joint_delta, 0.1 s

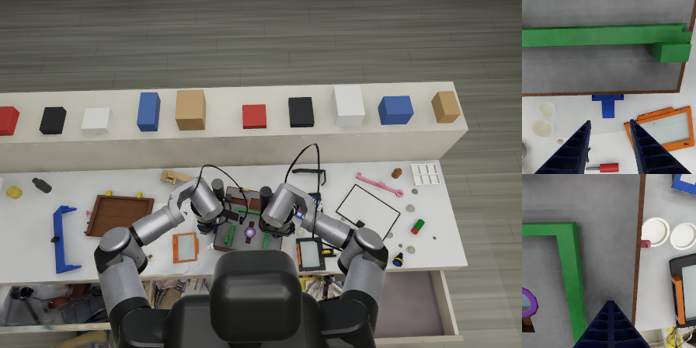R joints -55 -34 51 -93 -58 93 -17, 340 -102 68, 0 1 -100, -22 -98 -1, 2. L joints -61 40 -57 -87 61 88 135, 391 135 79, 0 0 -100, -98 22 0, 42. Camera -1 -26 1341, 42 -2 -91, -4 -100 1

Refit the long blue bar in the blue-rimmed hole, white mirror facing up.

R500500500500500500500501 L501497498507498495504499
